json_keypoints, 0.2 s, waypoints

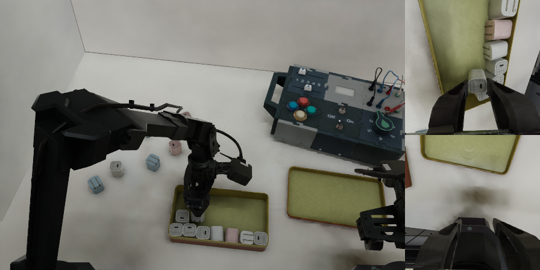R 105 -297 143, 0 0 -100, 1 -100 0, 52. L 221 57 47, -38 4 -92, -92 11 38, 29. Camera -110 44 820, 57 0 -82, 0 -100 0
{"right": {"points": [105.9, -296.7, 262.6, 105.1, -261.0, 142.5, 105.8, -333.3, 142.7]}, "left": {"points": [266.6, 52.7, 158.3, 198.5, 60.1, 56.7, 243.9, 54.5, 37.9]}}

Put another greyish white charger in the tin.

{"right": {"points": [105.8, -296.8, 262.8, 105.4, -261.1, 142.7, 106.0, -333.1, 142.9]}, "left": {"points": [265.1, 58.6, 151.4, 202.0, 65.9, 48.1, 234.2, 62.4, 34.2]}}
